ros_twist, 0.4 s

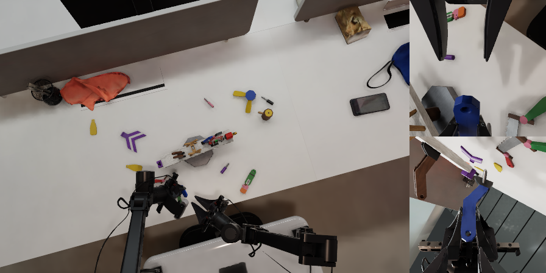R 242 70 150, 77 60 -24, -62 59 -52, 28. L 295 111 129, -5 -67 -74, -63 60 -50, 17. Camera 277 27 1353, 16 -4 -99, -26 -97 0

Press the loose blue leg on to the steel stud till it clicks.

right_twist: {linear: {x: 0.038, y: -0.188, z: 0.035}, angular: {x: -0.74, y: -0.64, z: 0.28}}
right_gripper: {position: 0.029}
left_twist: {linear: {x: -0.066, y: -0.038, z: -0.056}, angular: {x: 0.39, y: 0.06, z: 0.36}}
left_gripper: {position: 0.000}
